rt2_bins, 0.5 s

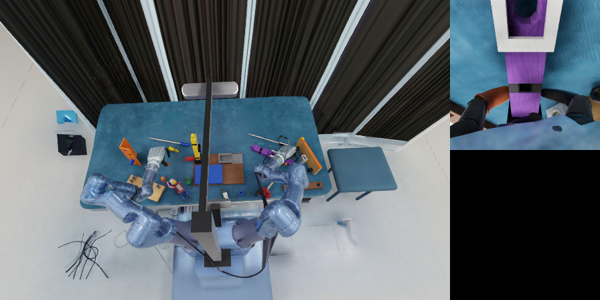R 422 -405 32, -15 -27 -95, 87 -50 0, 35, tips 2 99 115, -9 129 135, -13 79 74, -29 85 66, -47 88 59. L 422 258 107, 5 -48 -88, 100 4 3, 29, tips -2 101 113, 14 129 134, 23 76 91, 36 82 76, 55 87 71. Camera -157 -29 1265, 47 -2 -88, -5 -100 -1

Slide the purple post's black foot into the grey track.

0 127 128 144 128 128 128 255 128 128 128 128 128 128 128 128 128 128 128 128 128 128 128 128 128 128 128 128 128 167 128 128 128 128 128 128 128 128 128 128 128 128 128 128 128
